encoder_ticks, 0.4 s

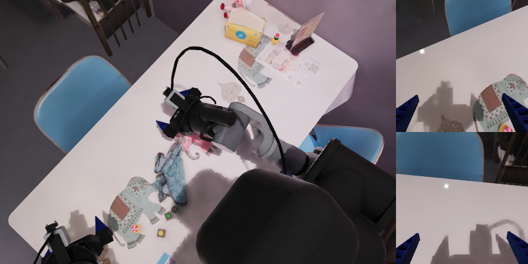R joints -3 -15 7 -120 -9 58 -83, 460 -207 129, 81 11 -57, 15 -99 1, 103. L joints -4 24 11 -139 39 86 98, 397 213 220, 69 -31 -66, -43 -90 -2, 103. Camera 148 23 1115, 18 -22 -96, -78 -63 0
2010,1874,2126,686,1946,2710,1101,103,1998,2321,2175,470,2487,3025,3157,103

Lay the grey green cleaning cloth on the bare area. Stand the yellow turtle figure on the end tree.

1947,1826,2162,547,1928,3028,1197,103,2022,2400,2214,489,2644,3070,3258,103
